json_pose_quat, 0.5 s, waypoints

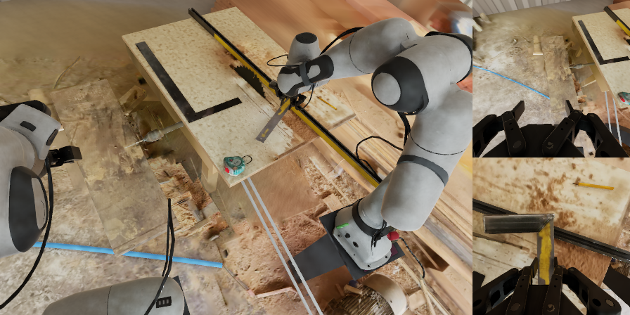R 552 -373 87, 1 -12 -99, -83 -56 5, 36. L 344 449 397, 47 1 -88, -1 -100 -1, 88. Camera -75 253 992, 43 -30 -85, -39 -91 12
{"right": {"position": [0.552, -0.373, 0.087], "rotation": [0.048, 0.881, -0.469, 0.034], "gripper": 0.036}, "left": {"position": [0.344, 0.449, 0.397], "rotation": [0.006, -0.970, 0.006, -0.245], "gripper": 0.088}}

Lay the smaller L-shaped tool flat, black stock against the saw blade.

{"right": {"position": [0.491, -0.318, 0.096], "rotation": [0.053, 0.802, -0.594, 0.029], "gripper": 0.000}, "left": {"rotation": [0.006, -0.970, 0.006, -0.244]}}
